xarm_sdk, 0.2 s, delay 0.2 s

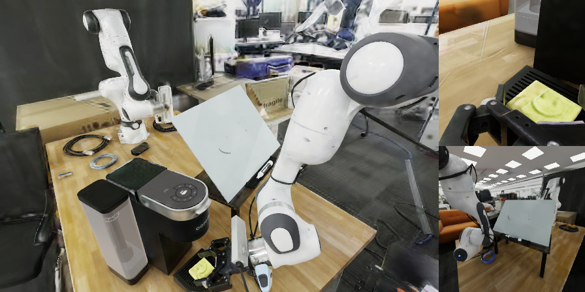R 582 157 49, 71 59 -38, 63 -77 -1, 83. Camera 244 414 698, 59 -64 -50, -75 -66 -3
arm.set_servo_cartesian([582.4, 157.0, 48.8, -178.9, -67.6, 38.3])
arm.set_gripper_position(790)

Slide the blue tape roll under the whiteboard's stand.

arm.set_servo_cartesian([582.2, 153.2, 49.6, -181.3, -67.8, 40.0])
arm.set_gripper_position(850)
